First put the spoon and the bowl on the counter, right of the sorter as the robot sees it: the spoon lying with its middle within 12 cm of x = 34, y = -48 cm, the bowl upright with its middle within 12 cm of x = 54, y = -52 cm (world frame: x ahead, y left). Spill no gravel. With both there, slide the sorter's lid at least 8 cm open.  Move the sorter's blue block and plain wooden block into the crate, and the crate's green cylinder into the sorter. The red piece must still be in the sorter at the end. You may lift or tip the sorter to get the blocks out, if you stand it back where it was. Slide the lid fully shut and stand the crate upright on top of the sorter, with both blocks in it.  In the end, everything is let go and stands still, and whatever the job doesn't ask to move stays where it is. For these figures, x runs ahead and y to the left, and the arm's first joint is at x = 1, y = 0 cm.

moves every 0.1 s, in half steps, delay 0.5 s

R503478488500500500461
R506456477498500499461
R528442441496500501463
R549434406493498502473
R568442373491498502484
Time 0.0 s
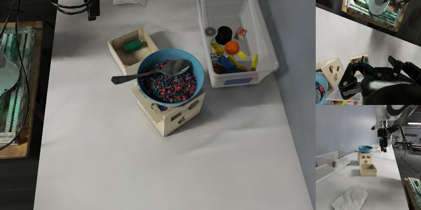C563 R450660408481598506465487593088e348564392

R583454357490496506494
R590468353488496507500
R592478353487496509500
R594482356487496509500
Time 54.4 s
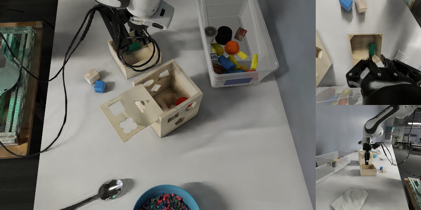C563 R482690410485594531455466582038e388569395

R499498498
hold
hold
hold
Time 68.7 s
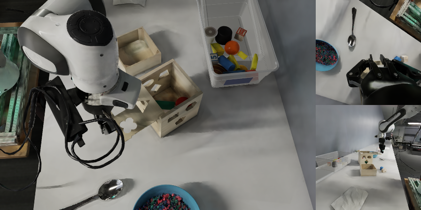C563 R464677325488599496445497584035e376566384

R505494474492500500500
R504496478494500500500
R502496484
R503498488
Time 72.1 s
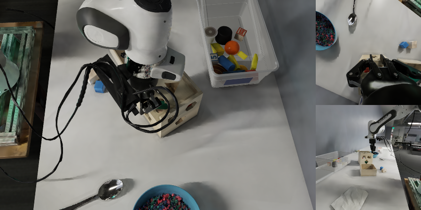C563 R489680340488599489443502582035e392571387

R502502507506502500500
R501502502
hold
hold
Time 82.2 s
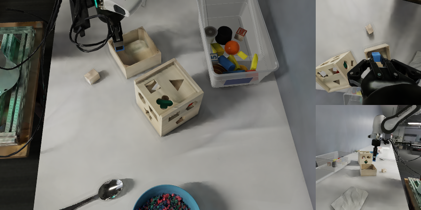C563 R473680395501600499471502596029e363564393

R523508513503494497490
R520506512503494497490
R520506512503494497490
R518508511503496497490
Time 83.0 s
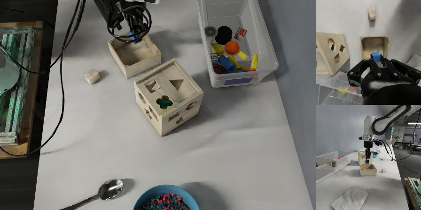C563 R484684404499600499452501588029e378566396

hold
hold
R498496499
R496498499
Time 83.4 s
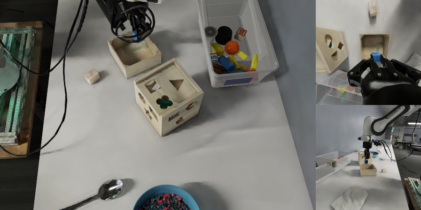C563 R486685406500600500450500587029e379566396

R496498499
R496498499
R496498501
R496498501
R496498499
R502524501
R508552502
R506578502
R502600501
R498596499
R496584499
R494568500
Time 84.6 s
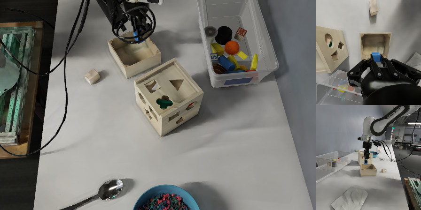C563 R487686405500600500451500587029e380566396

R492556500
R494538500
R494524500
R496512501
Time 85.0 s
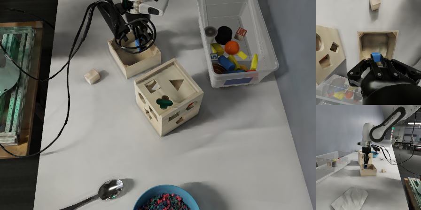C563 R487697405500600500451500587029e386568398

R496508501
R496508501
R496508501
R496508501
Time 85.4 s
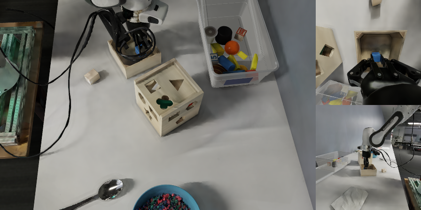C563 R486704405500600499451500587029e390570398

R498506501
R499504502
hold
hold
hold
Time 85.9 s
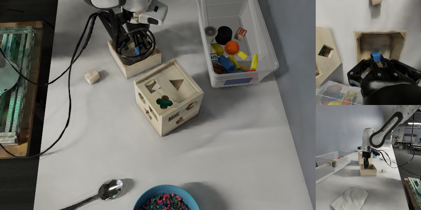C563 R486705405500600500451500587029e390570399

R502500501500500500514
R502500501500500500512
R500500500500500500512
R501500498500500500505
hold
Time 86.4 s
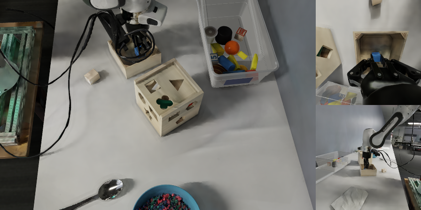C563 R486706405500600500451500587029e390570399

hold
hold
hold
hold
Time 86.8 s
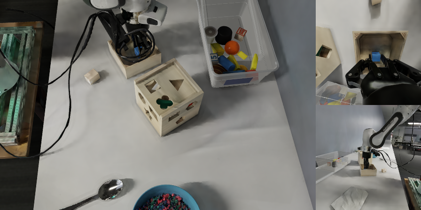C563 R486706406500600500450500587041e390570399

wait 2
R496470501
R489442501
R481402495
R468366489499496502500
R431374463499488504500
R397396437499480504500
R364444415497474503500
R340486402495472503500
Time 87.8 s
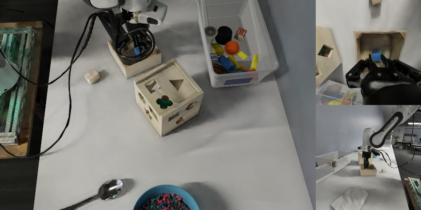C563 R486704406501600500450500587041e389569398

R336510409495472503500
R344518420498474501500
R370514437499478498500
R391508450497482495500
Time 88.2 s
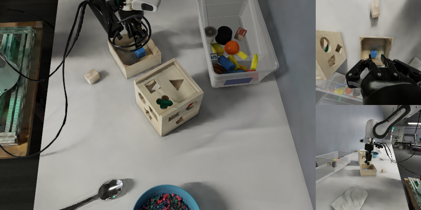C563 R481689402501600502446499584041e376565395

R427500470498488493500
R455494483498492493500
R477490492497494495500
R488490492497496495500
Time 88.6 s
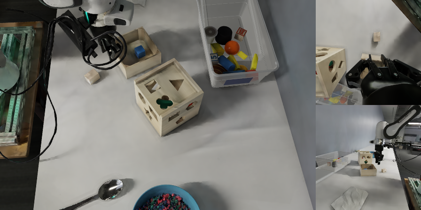C563 R461691389497600501436497577041e360563391

R492492492
R492492492
R491494493
R495494496
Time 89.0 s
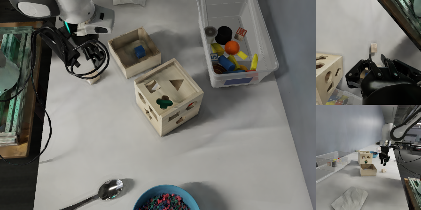C563 R451692385498600501432498573041e351564389

R496496501
hold
R501500504
R503502505
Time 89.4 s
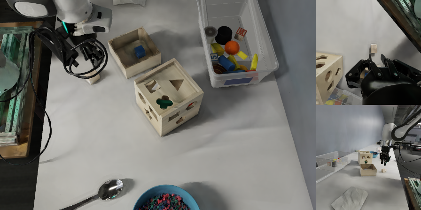C563 R450692384499600500431499572041e349564389

R503502503
R503502503
hold
hold
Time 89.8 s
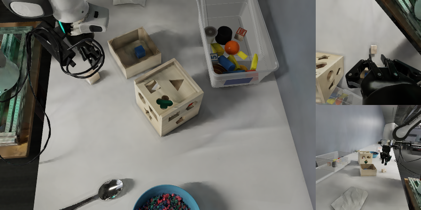C563 R449691383500600500430500572041e346564389

hold
hold
hold
hold
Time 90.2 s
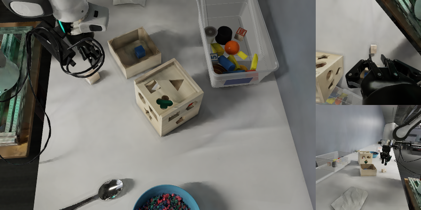C563 R449691384501600500430500571041e346564389

R499522489499500502506
R498542479499498502506
R494562478499498502505
R491574481
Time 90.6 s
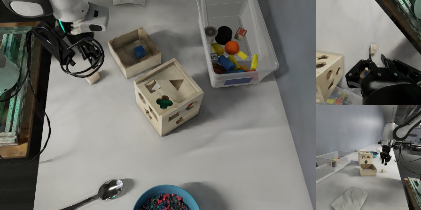C563 R449691384501600500431500572041e346564389

R491570489
R491562493
R491550495499494502500
R490542497500494500500
